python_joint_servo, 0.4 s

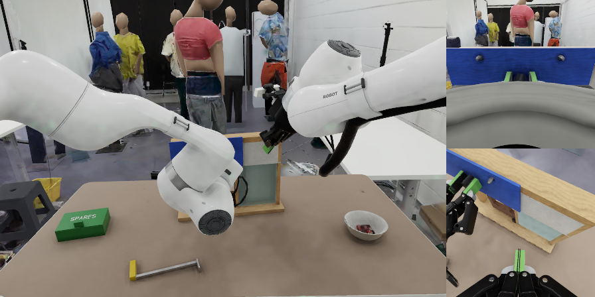R joints 41 -24 -13 -140 -1 154 -5, 496 -145 272, 50 35 -79, 57 -82 0, 0. L joints 6 14 -59 -129 122 104 -137, 561 31 229, 100 9 1, 9 -100 0, 31. Camera -268 -27 581, 93 1 -37, -1 -100 -4
right.servo_j([0.719, -0.411, -0.227, -2.439, -0.016, 2.684, -0.091])
right.gripper.move(0.000)
left.servo_j([0.098, 0.237, -1.026, -2.245, 2.129, 1.818, -2.388])
left.gripper.move(0.031)

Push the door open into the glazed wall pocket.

right.servo_j([0.655, -0.375, -0.150, -2.441, -0.107, 2.711, 0.071])
left.servo_j([0.093, 0.181, -1.054, -2.292, 2.072, 1.816, -2.409])
left.gripper.move(0.088)
